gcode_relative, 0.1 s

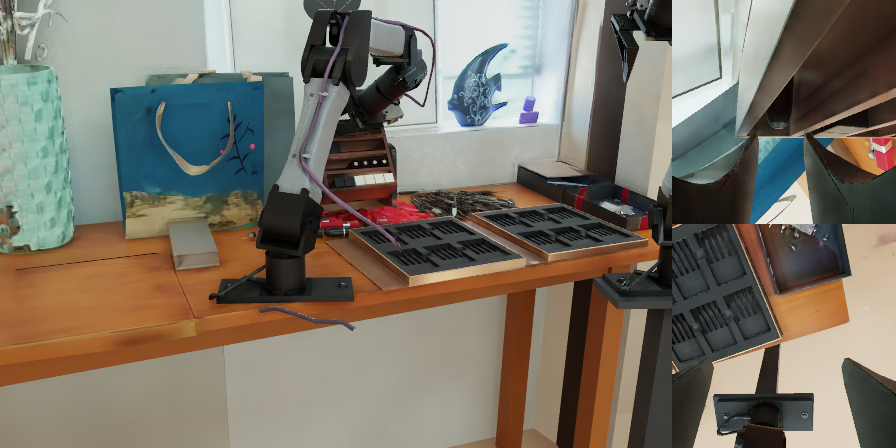R 273 -354 305, 48 0 -87, -2 -100 -1, 87. L 427 230 179, 47 63 -62, -47 -42 -78, 29. Camera -1015 268 444, 95 -3 -31, -4 -100 0

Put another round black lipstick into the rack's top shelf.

T2 G91 G1 X0.1 Y0.1 Z-0.4 A0.0 B0.0 C0.0 S28.5
